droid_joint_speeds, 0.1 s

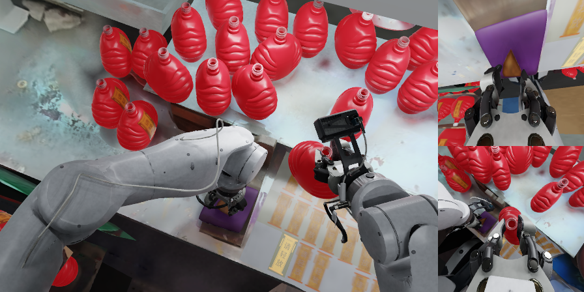R joints -43 -60 61 -104 -44 3 71, 547 -111 306, 63 44 -65, 58 -82 1, 24. L joints 2 -89 26 -47 -27 25 -67, 447 57 71, -15 3 -99, -27 -96 1, 35. Camera 197 -13 1037, 38 13 -92, 32 -95 0

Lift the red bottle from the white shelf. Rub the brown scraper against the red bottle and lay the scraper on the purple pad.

[0.00, 0.00, 0.00, 0.00, 0.00, 0.00, 0.00, 1.00, 0.05, -0.05, 0.01, 0.10, 0.01, -0.04, 0.01, 1.00]
